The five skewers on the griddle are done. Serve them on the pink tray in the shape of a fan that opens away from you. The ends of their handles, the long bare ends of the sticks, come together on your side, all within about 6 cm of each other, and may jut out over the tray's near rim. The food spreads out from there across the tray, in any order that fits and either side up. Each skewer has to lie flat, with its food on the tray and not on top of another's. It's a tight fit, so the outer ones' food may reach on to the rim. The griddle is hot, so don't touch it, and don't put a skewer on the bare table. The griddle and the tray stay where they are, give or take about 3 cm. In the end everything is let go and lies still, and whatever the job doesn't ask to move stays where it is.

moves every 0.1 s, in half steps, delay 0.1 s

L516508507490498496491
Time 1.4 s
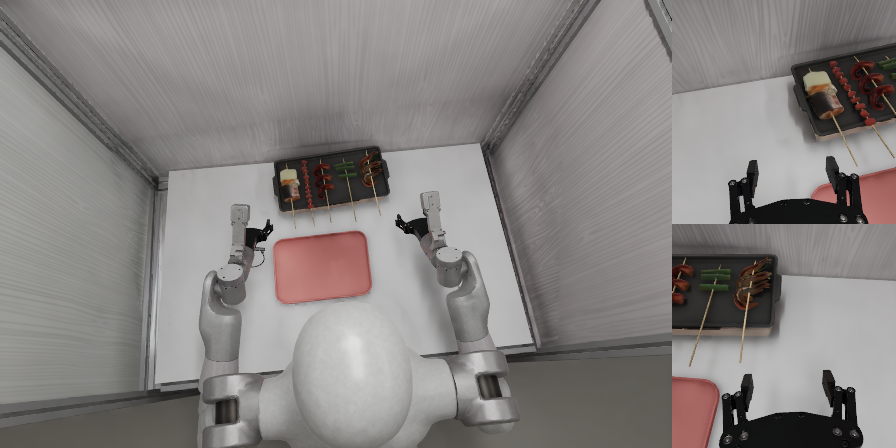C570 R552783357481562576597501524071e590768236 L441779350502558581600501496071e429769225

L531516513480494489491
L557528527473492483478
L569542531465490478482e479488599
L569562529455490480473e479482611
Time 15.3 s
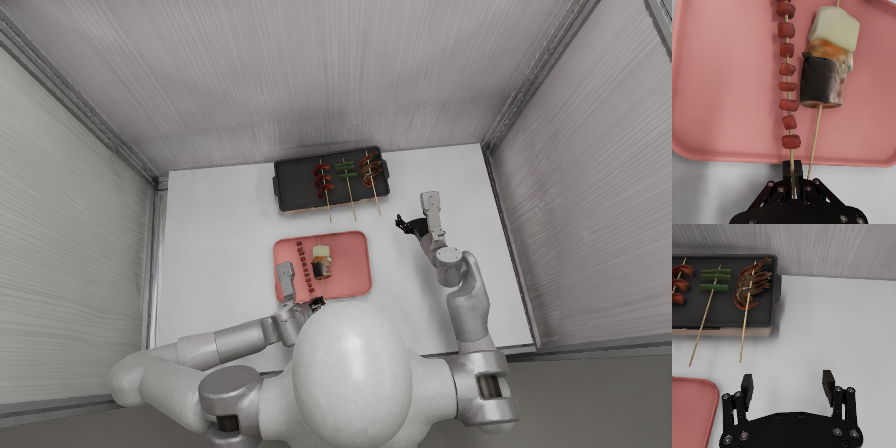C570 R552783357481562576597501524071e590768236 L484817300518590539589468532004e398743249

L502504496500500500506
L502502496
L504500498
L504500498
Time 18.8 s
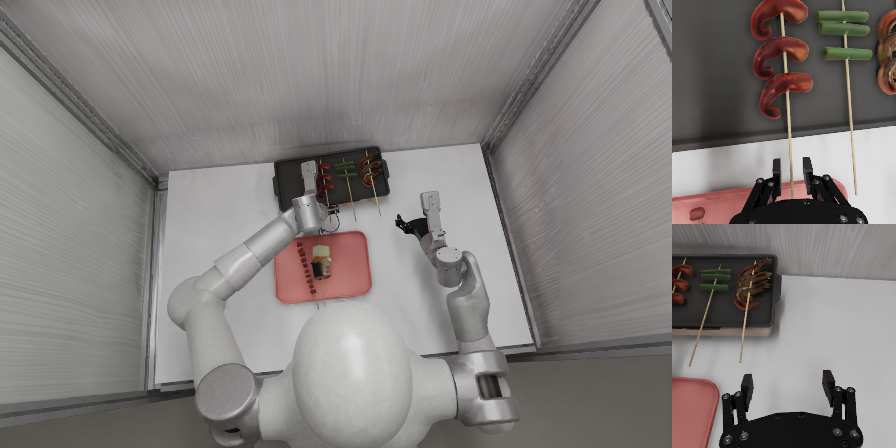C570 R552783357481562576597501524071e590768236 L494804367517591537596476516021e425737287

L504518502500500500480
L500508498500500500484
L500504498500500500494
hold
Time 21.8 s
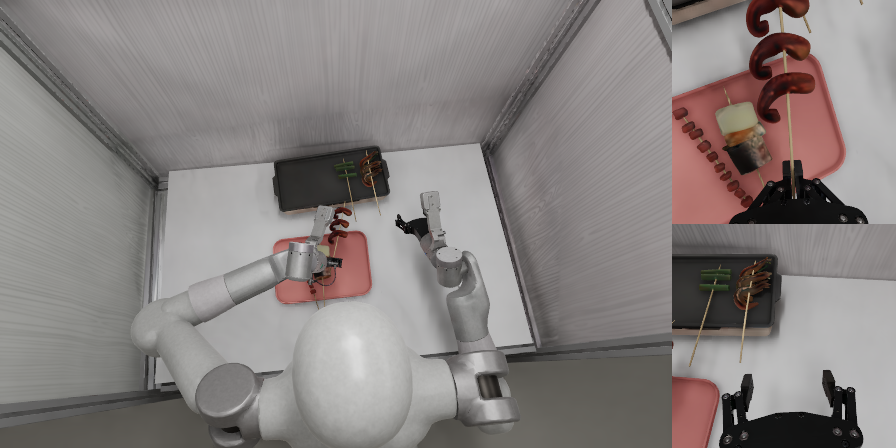C570 R552783357481562576597501524071e590768236 L498796325528593525595477481003e408736275

L508548374494534502497e478504467
L505554398494528502497e485506473
L504556422494522502497
L502548448496514500497
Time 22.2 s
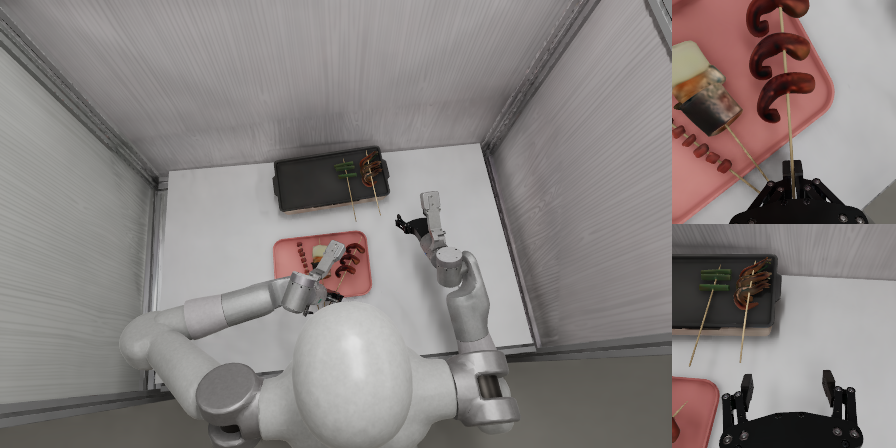C570 R552783357481562576597501524071e590768236 L499805300532594515588477458003e403737268

L502540462496510500497
L497524482
L498510492
L500502498
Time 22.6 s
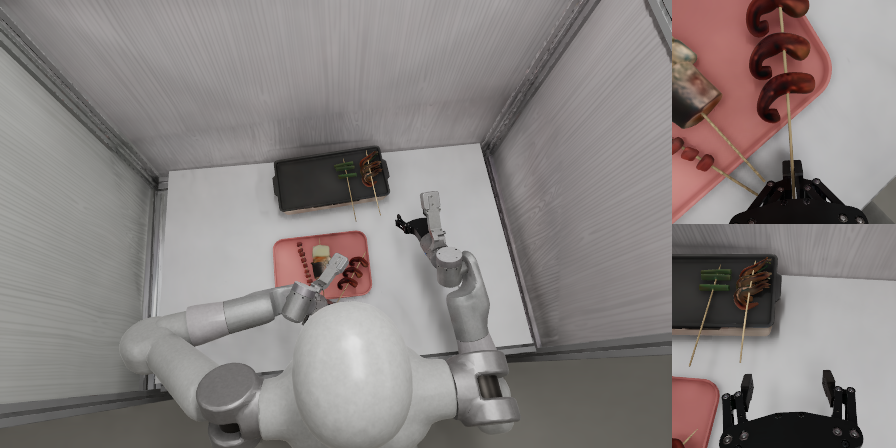C570 R552783357481562576597501524071e590768236 L500811294532594511585476453003e402739265

L500502498
L500502498
L500502498
L500502498
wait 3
L496524496506500496497
L492546494512502493497
L489546487506500496497
L492532494
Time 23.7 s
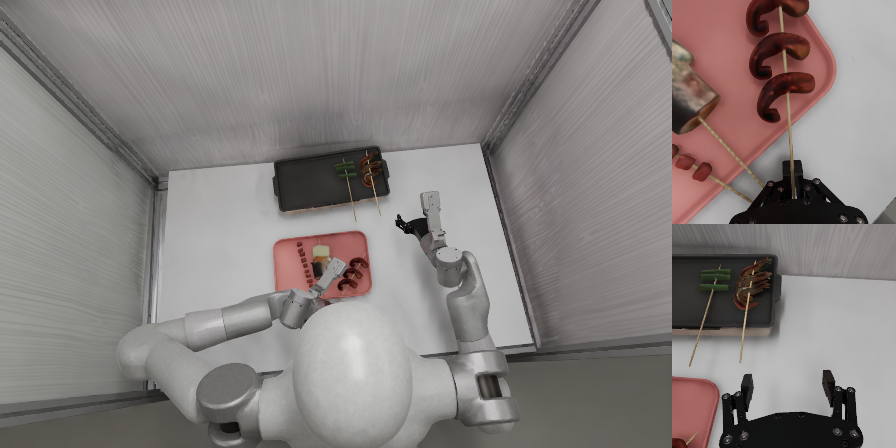C570 R552783357481562576597501524071e590768236 L499817294535592516584476451003e401740262

L498514500500500500514
L500506500500500500509
L502500500500500500506
hold
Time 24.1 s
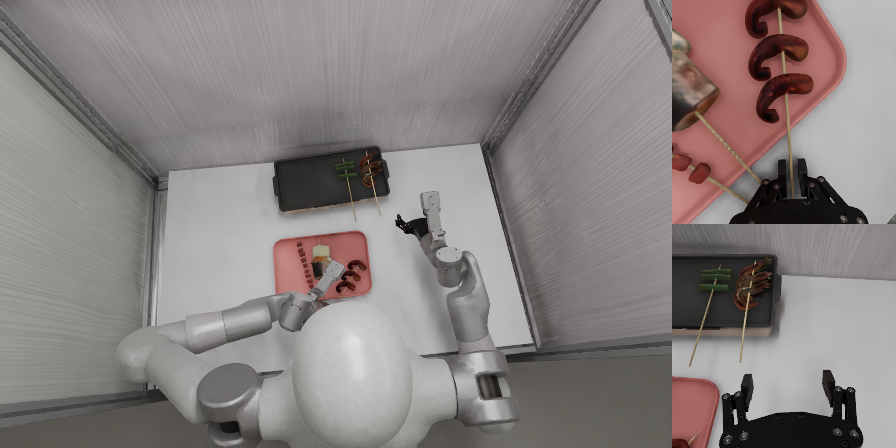C570 R552783357481562576597501524071e590768236 L498820293535592516584476451012e401740261

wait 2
L500470502
L500442502
L506456536502492500500
L509488562504482500500
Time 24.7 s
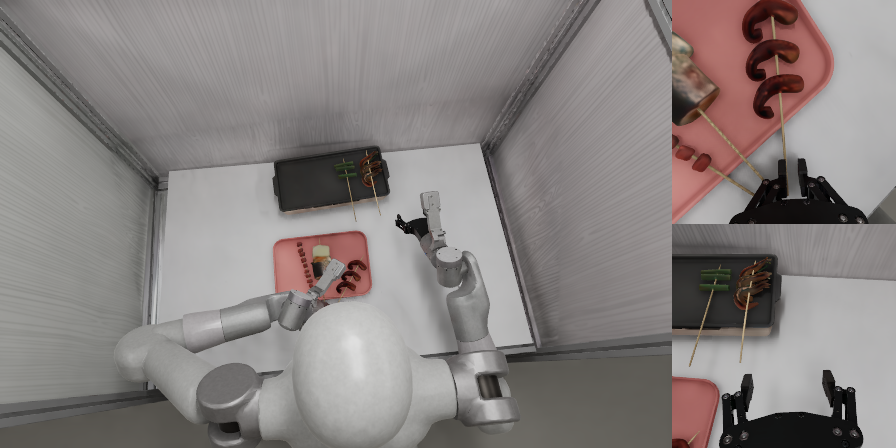C570 R552783357481562576597501524071e590768236 L499814294535592516585476452012e401739262

L517494599504472498500
L522490619504468498500
L526480633506466500506e558530541
L528474627504466500506e564528543
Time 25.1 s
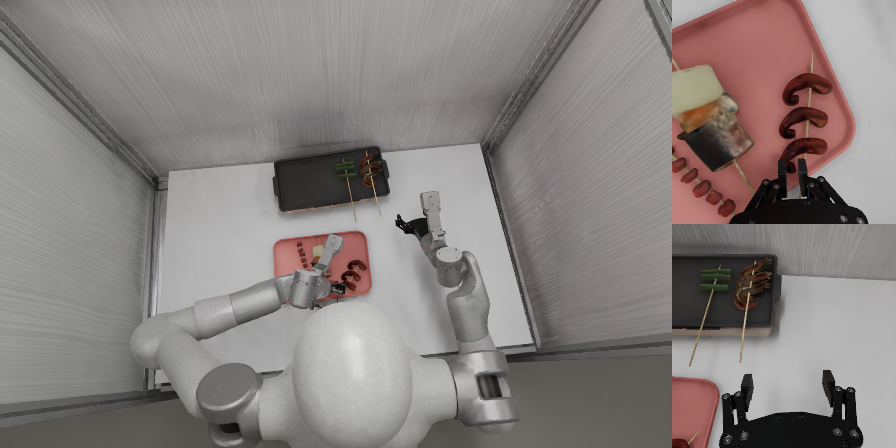C570 R552783357481562576597501524071e590768236 L502812314531592525593477470012e408742269

L530468624504464496507
L526464625506464498500
L524462625504466498506
L526462625504466498500
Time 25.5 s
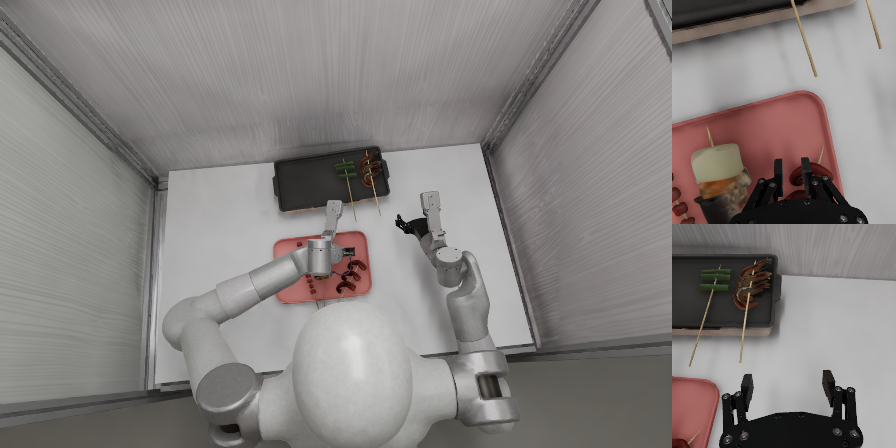C570 R552783357481562576597501524071e590768236 L507806340524591534597477494020e422745279

L521468609504470500500
L520472589504476498500
L513482565502482498500e538474534
L508486546502488500500e527472529
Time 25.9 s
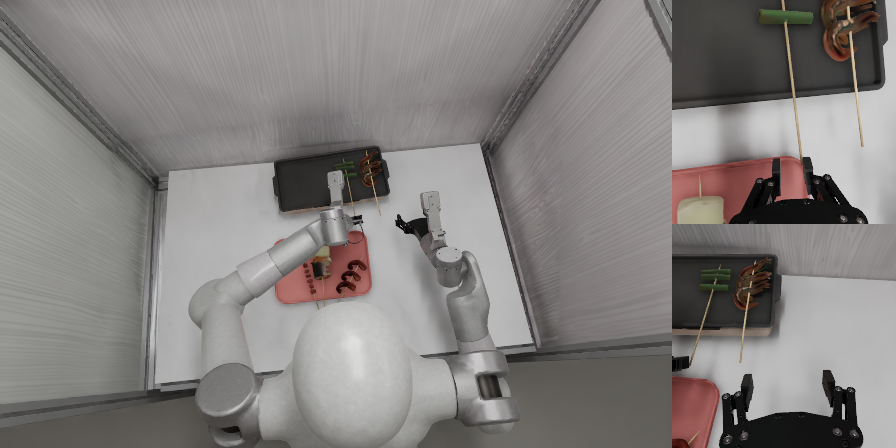C570 R552783357481562576597501524071e590768236 L511801360517590540596476513023e435743288

L503492526502494502500
L502496508
hold
hold
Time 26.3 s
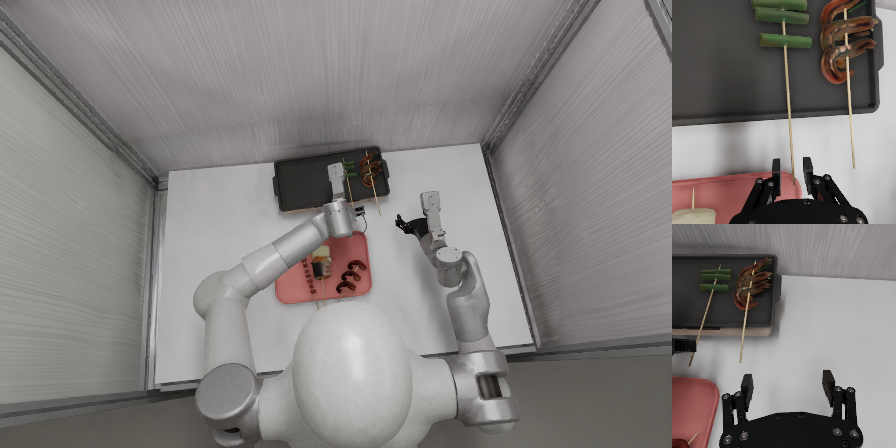C570 R552783357481562576597501524071e590768236 L512800365515590541596476517023e438740291

hold
L503520514
L509542528
L509542522500500500490
L505530512500500500490
L502516504498500500479
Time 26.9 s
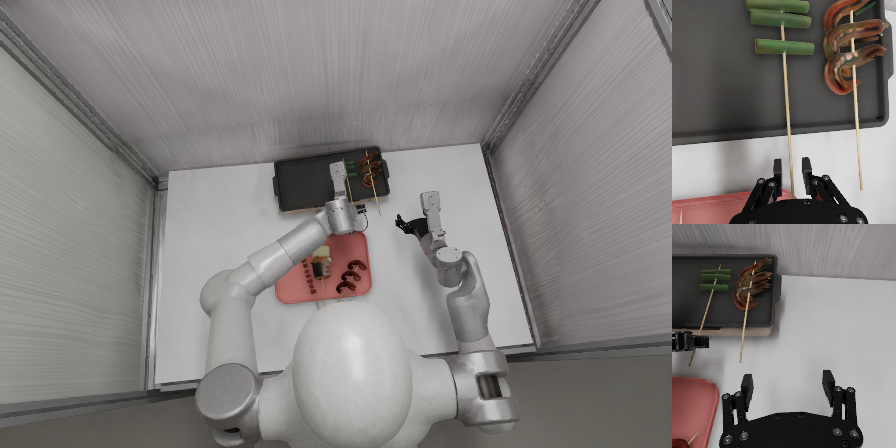C570 R552783357481562576597501524071e590768236 L513806369515590542596476517018e442740291

L500506500498500502485
L502502500500500500494
hold
hold
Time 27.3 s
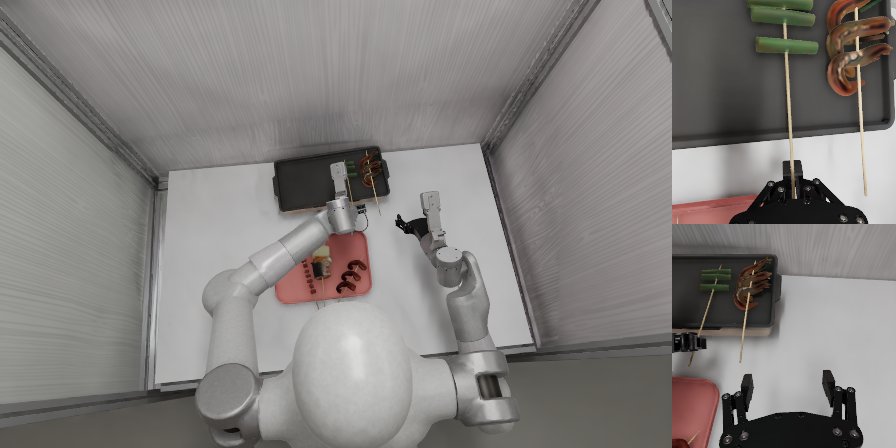C570 R552783357481562576597501524071e590768236 L514807369515590541596476517003e443740292

hold
L500488500
L500474500
L501452482e478480509
L502440464e468478507
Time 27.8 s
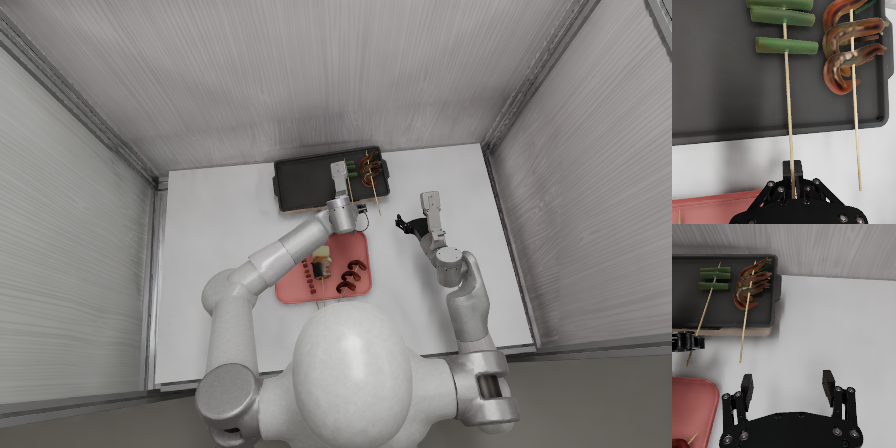C570 R552783357481562576597501524071e590768236 L514804368515590541595476518003e442740292

L501460478
L500488494
hold
hold
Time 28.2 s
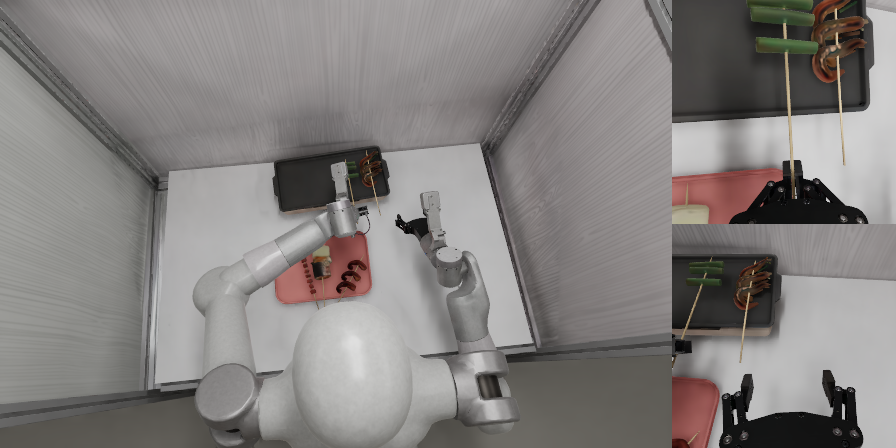C570 R552783357481562576597501524071e590768236 L514798364515590541596476517003e437738292

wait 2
L491502476498506500498
L484502451498510500498
L474504419496516502498
L469502396496522502498
L465502390496524500498
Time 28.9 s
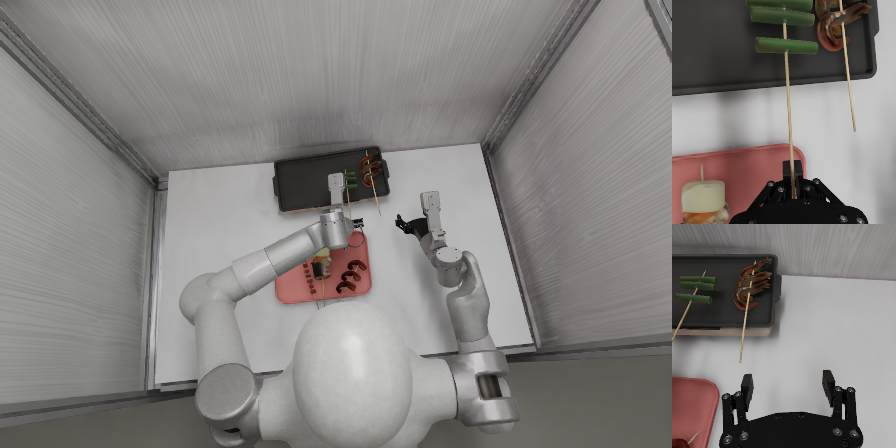C570 R552783357481562576597501524071e590768236 L510798352518591538597477509003e429738288

L465502390494522500498e422484462
L465508390494522500498e428480461
L463512396496524502498
L465530396496524502498
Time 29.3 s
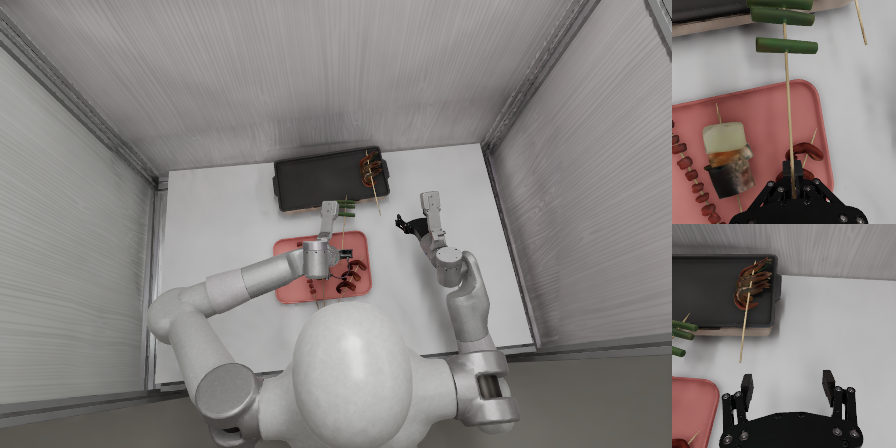C570 R552783357481562576597501524071e590768236 L503799329524592531597477493003e414737280

L469542396496522500498
L472548413494518500498
L479548431494514500498
L486538455498508500498
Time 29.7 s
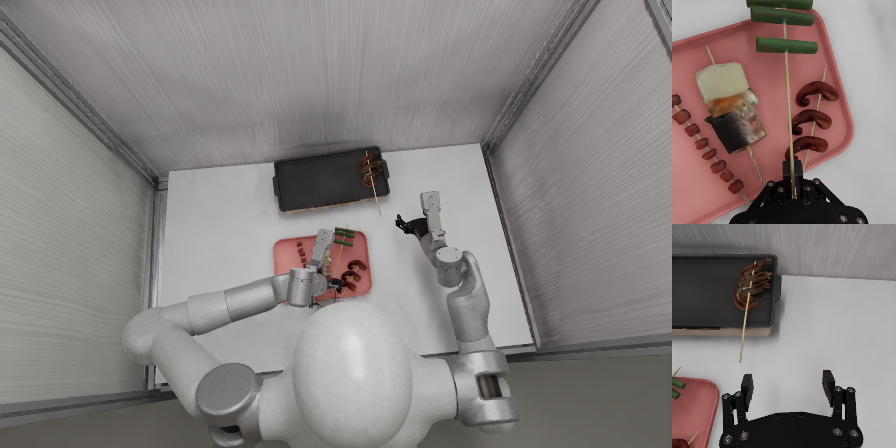C570 R552783357481562576597501524071e590768236 L498807311528593525595476479003e404736270

L489530467498506500497
L495516484
L498506494
hold
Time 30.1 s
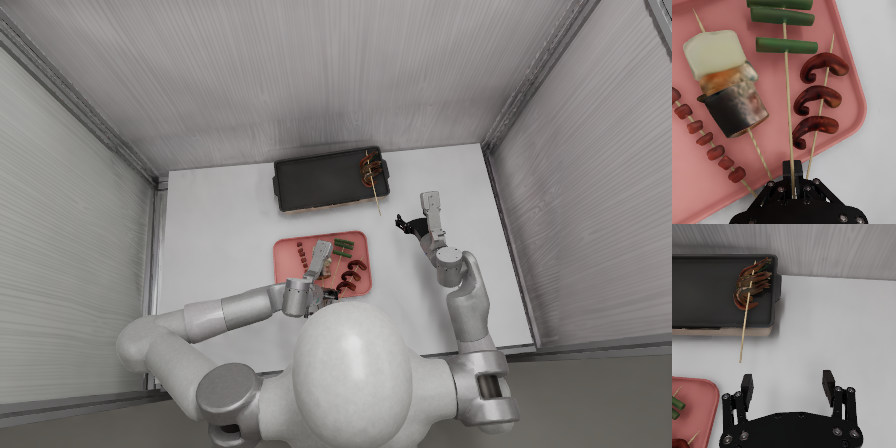C570 R552783357481562576597501524071e590768236 L496812306529593523594476476003e402737266

hold
L500512500
L500524500
L500526498
L502524498
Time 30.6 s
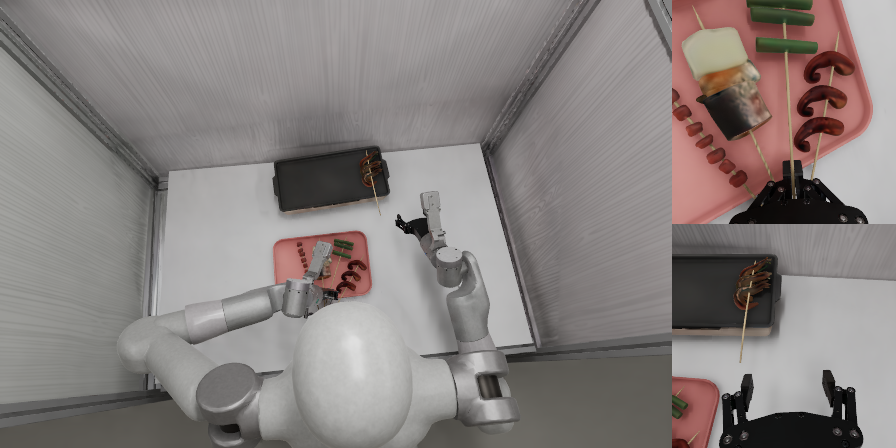C570 R552783357481562576597501524071e590768236 L495815306529593523594476476003e402737266

L502514500498500500514
L502506498498500502509
L504500500500502500506
hold
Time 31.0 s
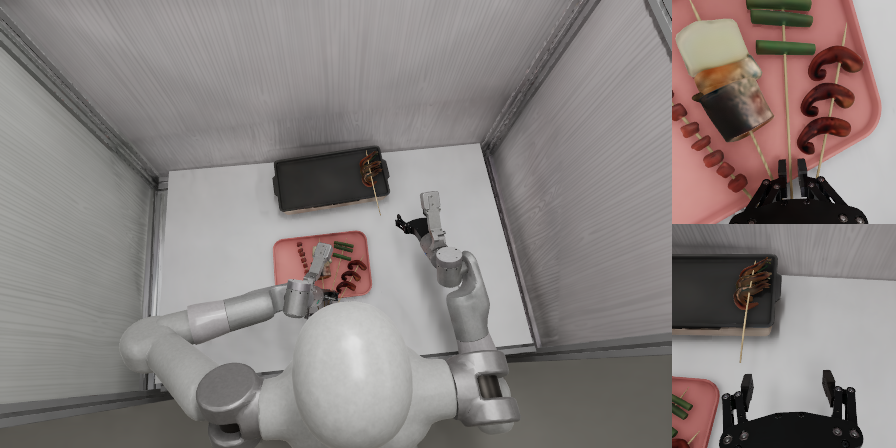C570 R552783357481562576597501524071e590768236 L496817305529593522594476476012e403738266

hold
hold
hold
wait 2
R481510511490500504488 L500484500
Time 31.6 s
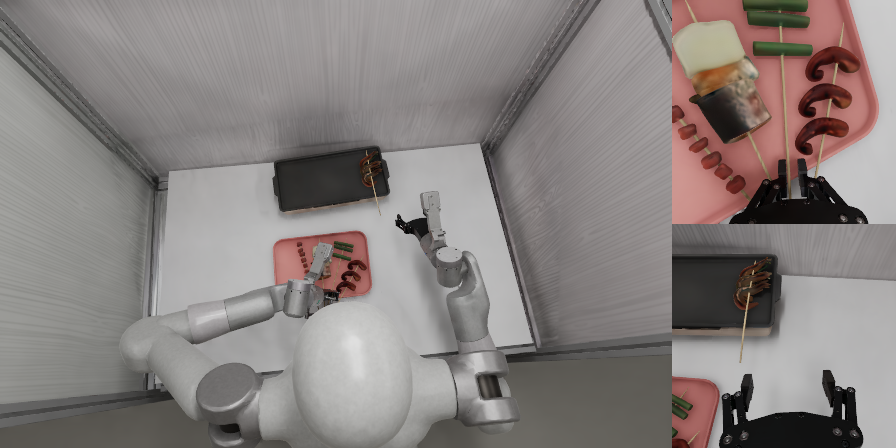C570 R552783357481562576597501524071e589769237 L496817305529593522594476476012e402738266

R463522522480502507488 L500466500
R438534543469502515469 L471470513504494500500
R423548553459502518475e519476641 L443484521508490500500
R437554555457504512473e514470639 L406484532510484500500
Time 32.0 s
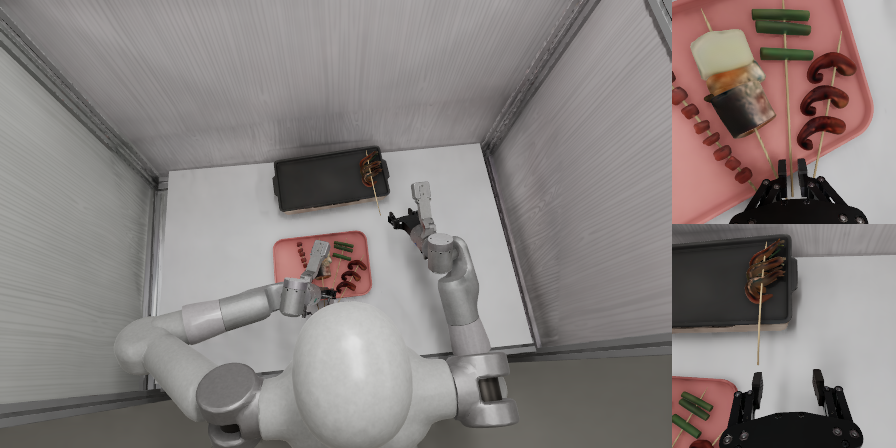C570 R544790360476572565597512522046e585770248 L492812307529593525595477477012e399735264

R443552555459504510485e490472626 L388474537510480498500
R460532546474502507492e482476593 L378464540512478499506
R472510535488502503500 L380456540514480499506e454440418
R485504513494500502500 L380450540514480501508e464440420
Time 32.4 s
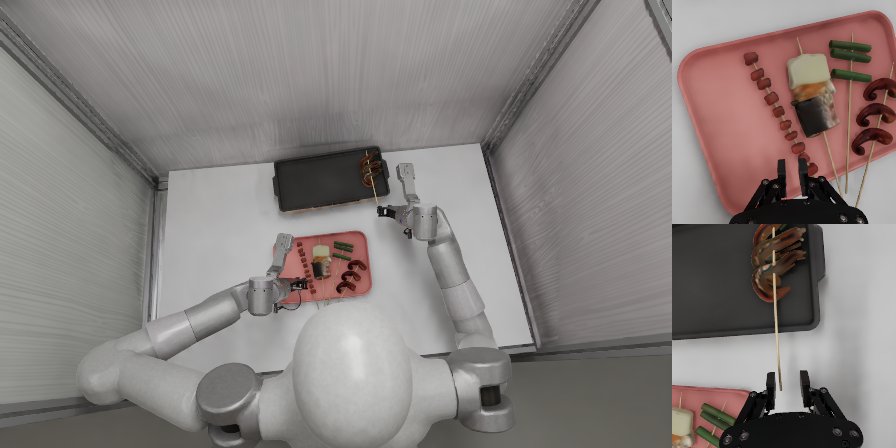C570 R534799368472584547596523516025e585765268 L470807315526590536597477488014e389724251

R490500504e523484517 L382450535512478501505
Re539480516 L384450535512480501505
R510500504 L382450539512480501500
R506500502 L394460535510482500500
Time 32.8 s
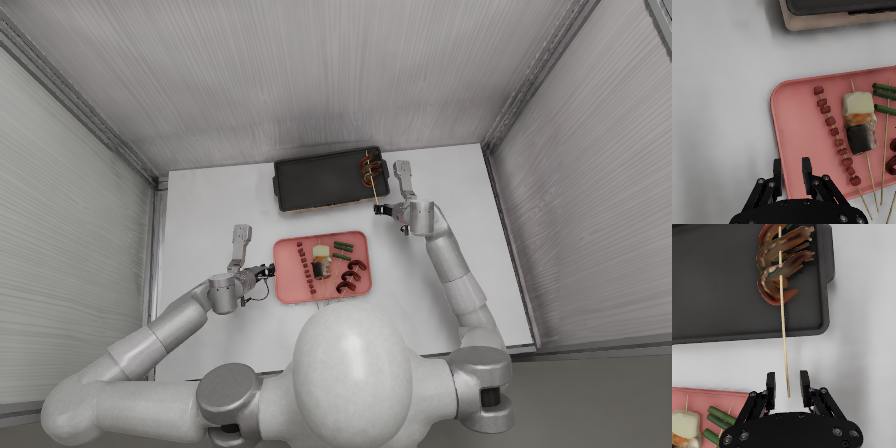C570 R532799369471584545596524516025e588763271 L446796322521586547597477500022e383712237

R500500500e528482511 L411468530510484500500
Re539476516 L437480519508488500500
R510500504 L453488514506492500500
L478494507
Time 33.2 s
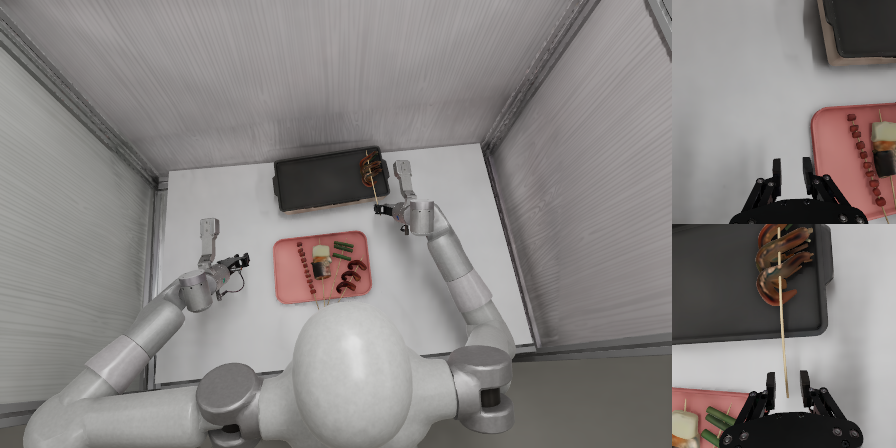C570 R532799370471584546596524516025e591761273 L430791327516583554597476508022e382705229

Re518488507 L490498504
Re518488507
hold
hold
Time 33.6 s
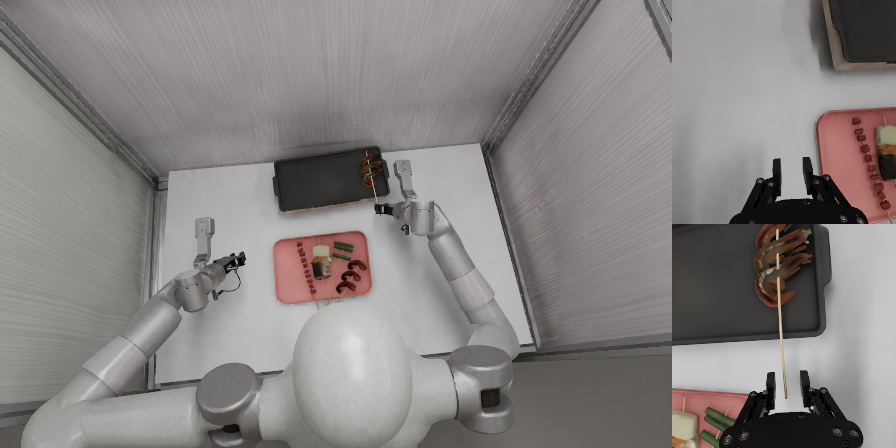C570 R533799370472584546596524516025e593760273 L428791328515582555597476509022e382704229

hold
hold
hold
hold
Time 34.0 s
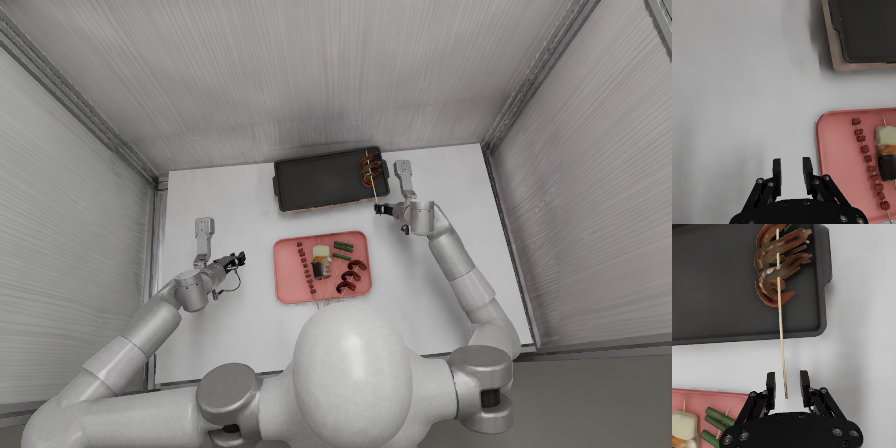C570 R533799370472584546596524516025e593759274 L428791328515582555597476509022e382704229

hold
R494520510
R485540521500498500500
R485538517498498500490e507482524
R489524514500498500490e511480523
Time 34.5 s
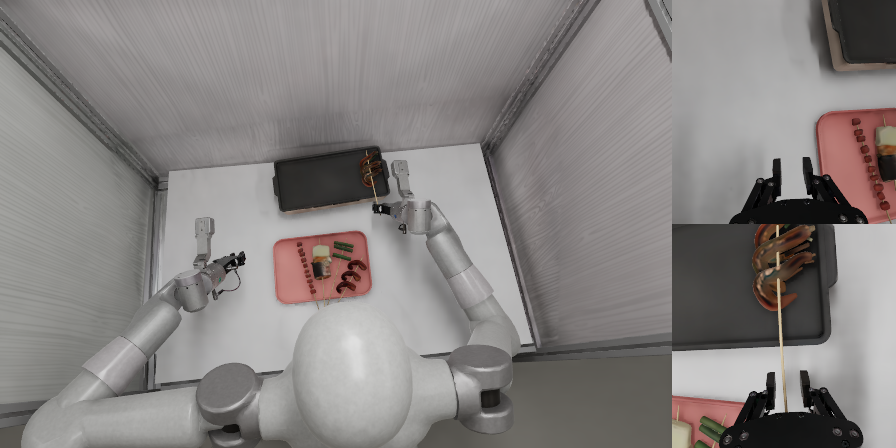C570 R530805372471584545596525517024e593759275 L428791328515582555597476509022e382704229

R503510512502500498479
R504502504500500498484
R500500500500500500494
hold
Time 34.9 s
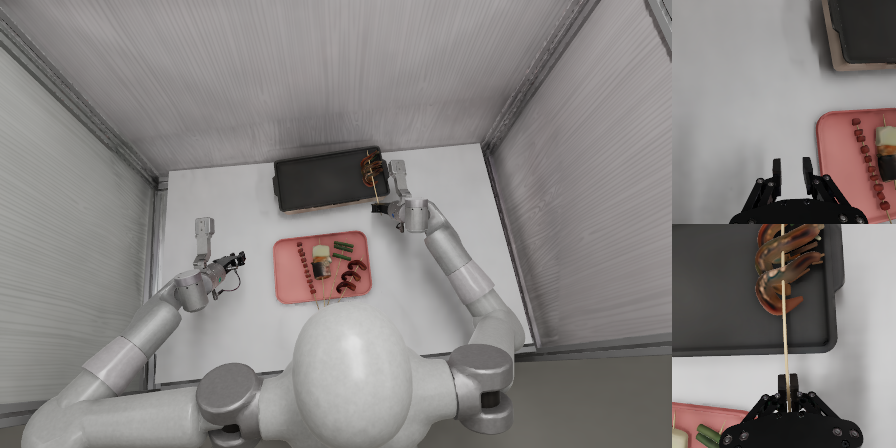C570 R530807373471584545596524517004e594757278 L428790328515582555597476509022e382704229

hold
hold
R500488500
R500476500
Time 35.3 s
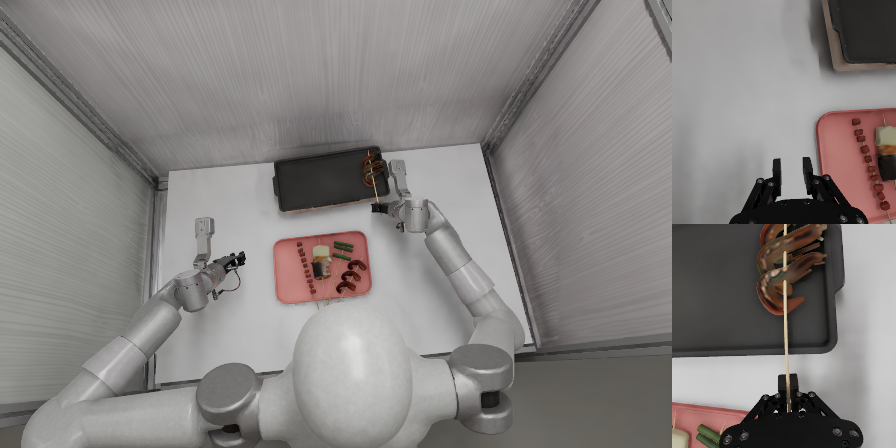C570 R530806373471584545596524517003e594756278 L428790328515582555597476509022e382704229

R501454482
R502438464e532486491
R501462474e530486495
R508490494
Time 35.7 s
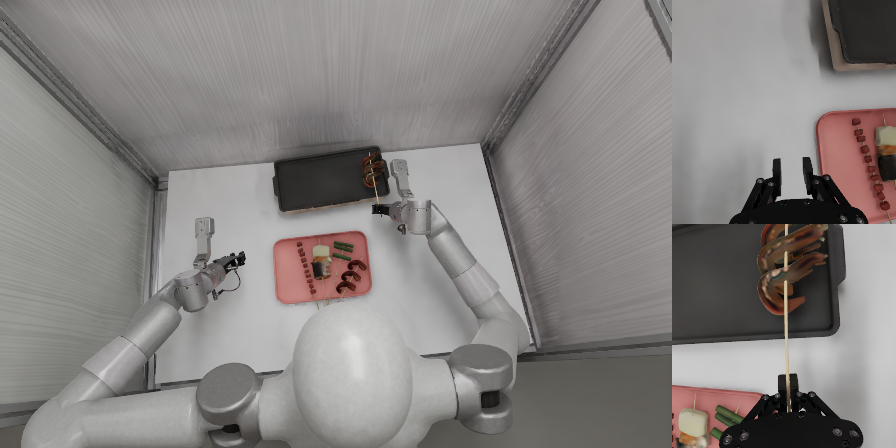C570 R529799369470584544595526516003e596756277 L428790328515582555597476509022e382704229

R500496500
R500496500
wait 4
R485494479500496498498
R468492458498492498498
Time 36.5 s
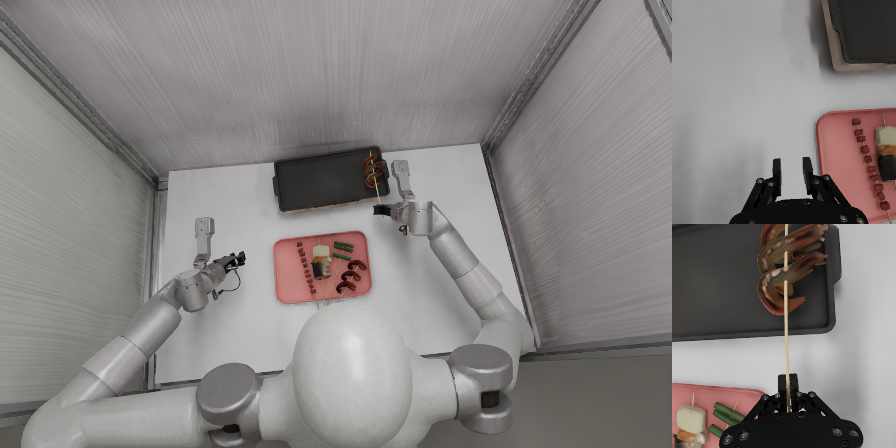C570 R530797368471584545596524517003e598755276 L428790328515582555597476509022e382704229

R443494427498488500498
R430496407498486500498e509502486
R423504396496484502498e509500488
R434506403496484498498
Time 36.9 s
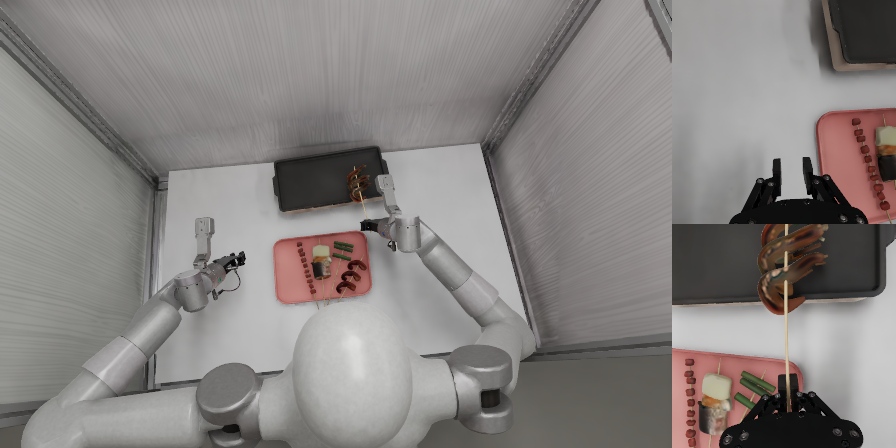C570 R519795353467585542594524524003e598757274 L428790328515582555597476509022e382704229

R431510401496484498498
R425512398496482500498
R425518398496482500498e482514491
R426520402498484500498e480514493
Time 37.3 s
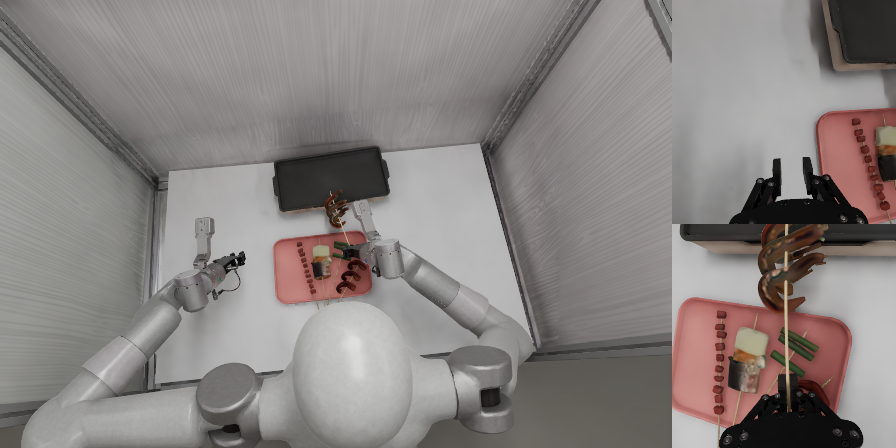C570 R505797333464586536591523534003e596759271 L428790328515582555597476509022e382704229

R428522403498484500498
R427524400496484500498
R427530400496484500498
R426532402496484502498
